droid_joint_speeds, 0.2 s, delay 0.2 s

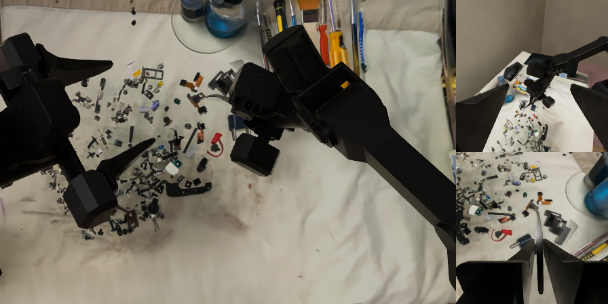R joints -10 134 108 -34 -17 -26, 315 76 41, 7 56 -82, 99 -14 -1, 9. L joints 0 54 73 -43 -1 0, 203 183 363, 63 -66 -41, -72 -69 0, 86. Camera 55 38 1062, 18 5 -98, 25 -97 0

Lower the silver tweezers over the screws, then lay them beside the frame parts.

[0.00, 0.00, 0.01, 0.00, 0.00, 0.01, 1.00, 0.00, 0.00, 0.00, 0.00, 0.00, 0.00, 0.00]
